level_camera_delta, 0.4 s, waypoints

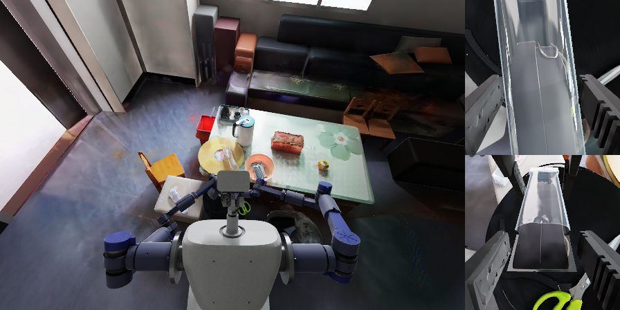R 13 1345 581, -55 78 30, 45 -4 89, 43. L -54 1392 616, 14 99 9, 52 -15 84, 44. Camera 1504, 2 83 56, 100 -3 0

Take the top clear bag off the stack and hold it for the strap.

R507498497504500505499 L504498500500500500496
